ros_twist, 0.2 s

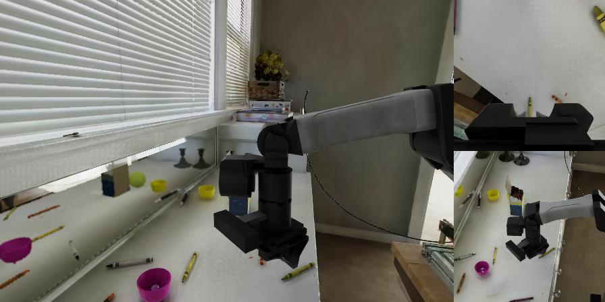R 427 -3 40, -4 -2 -100, 73 -69 -1, 22. Camera 448 446 350, 23 -95 -22, -97 -24 2

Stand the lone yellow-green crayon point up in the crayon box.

twist: {linear: {x: -0.003, y: 0.000, z: -0.055}, angular: {x: 0.00, y: 0.00, z: 0.00}}
gripper: {position: 0.022}
